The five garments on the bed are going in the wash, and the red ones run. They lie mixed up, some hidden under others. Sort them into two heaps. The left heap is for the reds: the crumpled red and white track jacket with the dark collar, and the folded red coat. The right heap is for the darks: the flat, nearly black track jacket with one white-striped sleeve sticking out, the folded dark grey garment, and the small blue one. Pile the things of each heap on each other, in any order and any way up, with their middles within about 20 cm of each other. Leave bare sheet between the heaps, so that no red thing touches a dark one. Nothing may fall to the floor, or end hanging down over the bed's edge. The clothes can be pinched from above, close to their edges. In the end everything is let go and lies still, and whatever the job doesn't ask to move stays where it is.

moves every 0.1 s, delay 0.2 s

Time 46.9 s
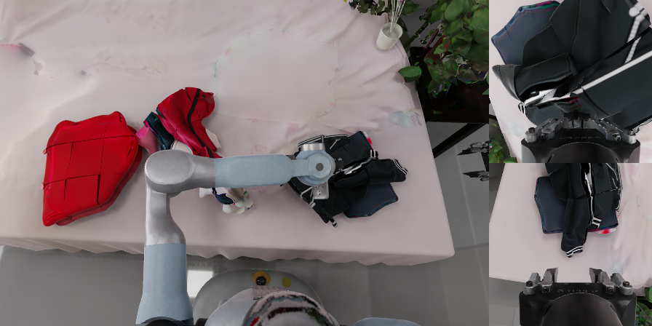C570 R646700324494596526477474594049e635620217 L577753343542584534409541511010e456678308

hold
hold
hold
hold
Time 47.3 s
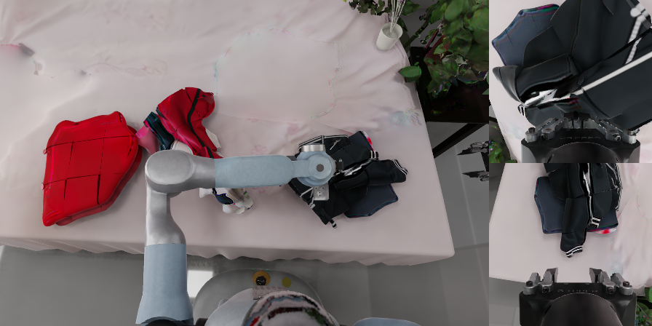C570 R646700324494596526477474594049e635620217 L577753342542584533409540511010e456678308

L500507500
L500512501499499500492
L499516501
L498516503
L497517503
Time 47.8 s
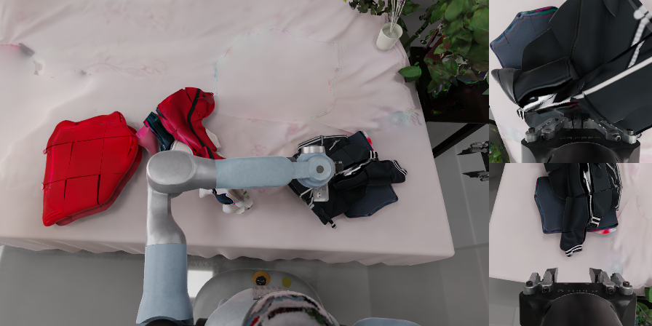C570 R646700324494596526477474594049e635620217 L578757342542585533409541511010e457680308

L497513503
L497505503500499501520
L497499504500499501520e498505500
L488478499500499500529e486496499
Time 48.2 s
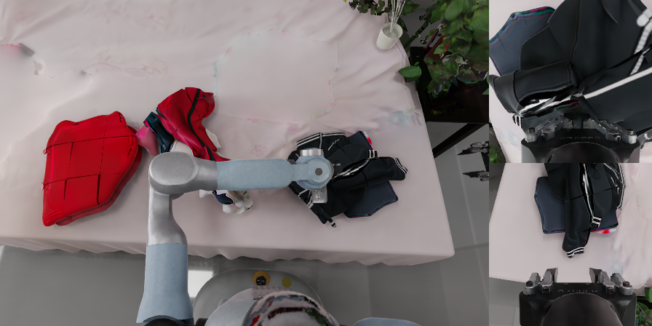C570 R646700324494596526477474594049e635620217 L577760342542585532409541511012e456681308

L480459494500499499518
L476448497502499499512
L476447499502500499505
L475447501
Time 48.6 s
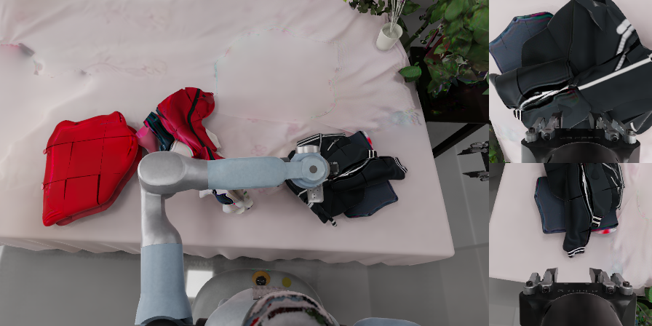C570 R646700324494596526477474594049e635620217 L570749339541586532409540510042e449677307

L475447502
L476448502
L475448502
L475448502501500499505
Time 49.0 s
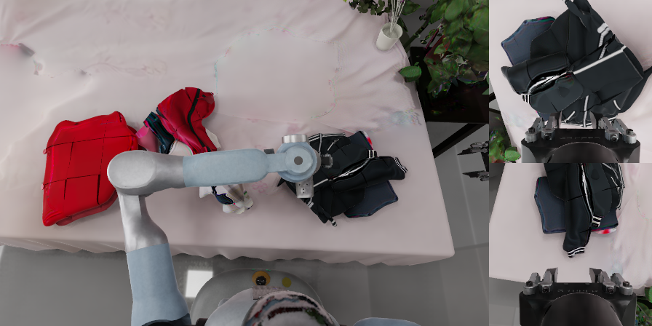C570 R646700324494596526477474594049e635620217 L559729338541585532409540510044e439668304

L475447503501500499505
L474447503502499499505e477468484
L474447503e477465482
L484467504
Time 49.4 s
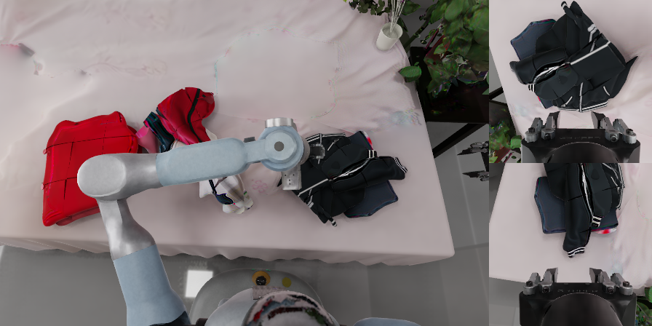C570 R646700324494596526477474594049e635620217 L548709337541585531409540510049e430659300

L495487505
L499498503
L499498503
L500498502
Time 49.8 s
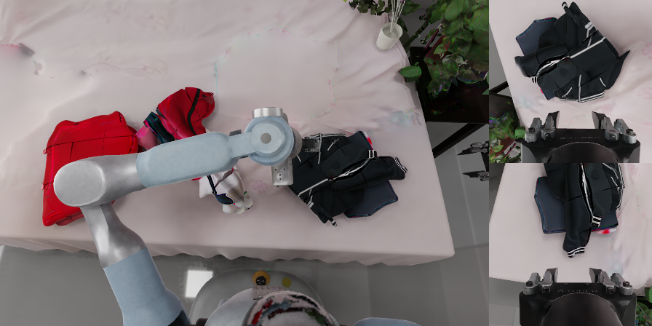C570 R646700324494596526477474594049e635620217 L544701337541585533409540510050e426652296

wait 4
L496501503e498499499
L485504512501497502500e493496496
L468509525502494506500e488491491
L450511536502491508500e482486486
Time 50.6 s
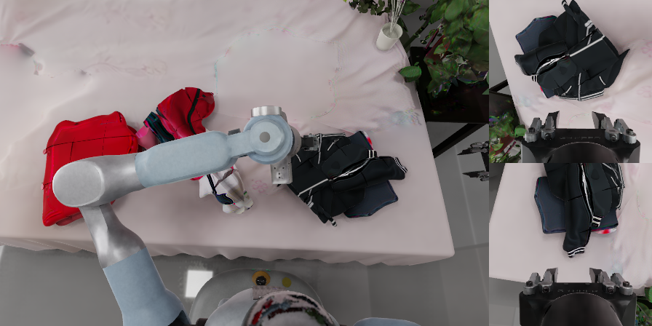C570 R646700324494596526477474594049e635620217 L540702341538585535408538508050e423650294

L432512544502489509500e475484480
L416512548502486510500e471483475
L401511547502484511500e469482470
L387510543501483511500e466484466
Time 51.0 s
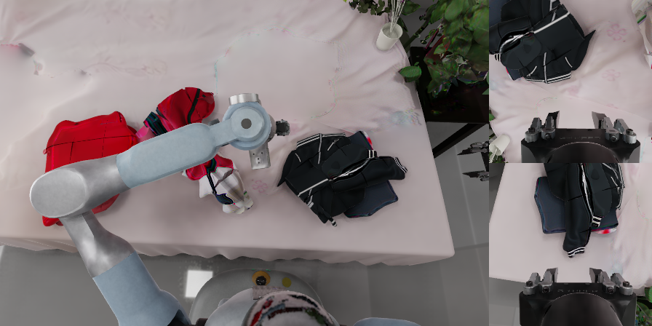C570 R646700324494596526477474594049e635620217 L515706355523588541404527496050e416646287

L376510535500481510500e465487462
L369511525499480509500e465490459
L367513511497480507500e466494457
L369516498495481505500e467499456
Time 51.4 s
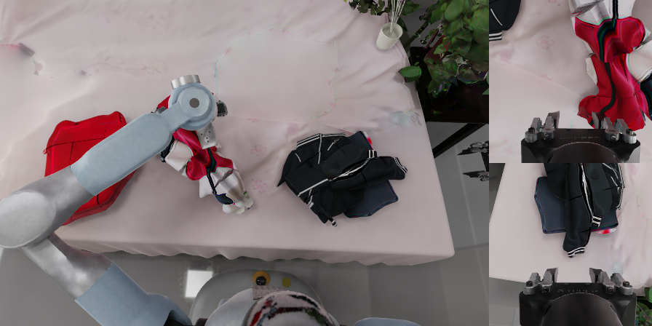C570 R646700324494596526477474594049e635620217 L458712368496590543406511467050e401641270

L375521486495482503500e470504457
L386526476494483501500e473508459
L399531467493484500500e476512463
L414533463493486499500e480514467
